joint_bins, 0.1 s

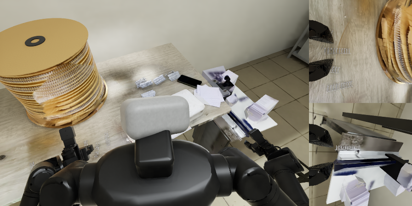R joints 37 -42 -26 -98 -6 15 22, 346 -592 -134, 71 -10 -70, 32 -83 45, 36. L joints 47 28 45 -160 107 58 69, 262 341 52, 62 19 -76, 29 -96 0, 36. Camera -144 1 849, 65 -2 -76, -6 -100 -2

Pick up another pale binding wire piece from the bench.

128 128 128 128 128 128 128 98 127 126 125 130 120 130 123 99
